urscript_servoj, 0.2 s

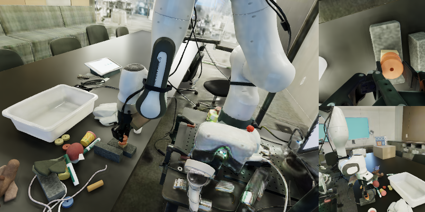R joints 25 30 -8 -147 8 181 28, 425 104 81, 9 -3 -100, 30 95 0, 34. Camera 181 675 644, 16 -84 -52, -95 -28 16
servoj([0.4427, 0.5309, -0.1322, -2.5598, 0.1326, 3.1544, 0.4854])
rq_move(152)

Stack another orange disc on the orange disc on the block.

servoj([0.4332, 0.5596, -0.1226, -2.5449, 0.1243, 3.1708, 0.4736])
rq_move(254)
